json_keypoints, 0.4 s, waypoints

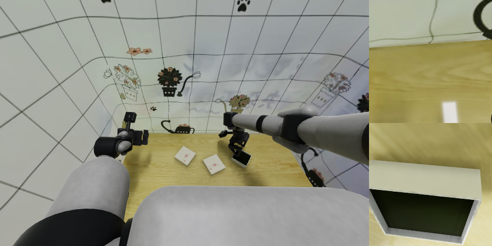R 461 -250 55, -35 -25 -90, 78 -62 -13, 88. L 467 289 179, 74 -8 -67, -9 -100 1, 89. Base. Camera 63 58 687, 69 1 -72, 1 -100 0
{"right": {"points": [503.3, -219.4, 163.4, 418.8, -216.3, 62.5, 502.7, -283.0, 48.1]}, "left": {"points": [378.3, 298.1, 259.3, 462.1, 234.8, 179.6, 472.1, 343.3, 178.5]}, "base": [0.0, 0.0, 0.000]}

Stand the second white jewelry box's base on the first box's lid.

{"right": {"points": [501.0, -218.6, 153.2, 414.8, -214.1, 53.3, 499.7, -282.1, 37.5]}, "left": {"points": [378.3, 298.1, 259.0, 462.0, 234.8, 179.3, 472.1, 343.3, 178.2]}}
